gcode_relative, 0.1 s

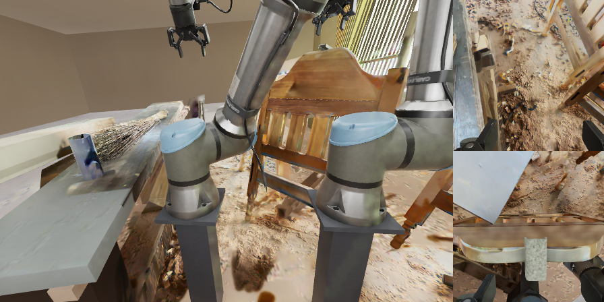R 459 -261 258, -20 18 -96, -70 -72 0, 88. L 373 266 212, 49 2 -87, -1 -100 -3, 88. Camera -460 18 115, 93 16 -34, 14 -99 -7

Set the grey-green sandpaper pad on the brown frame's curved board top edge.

T1 G91 G1 X1.0 Y-1.3 Z5.5 A0.0 B0.1 C0.0 S87.6
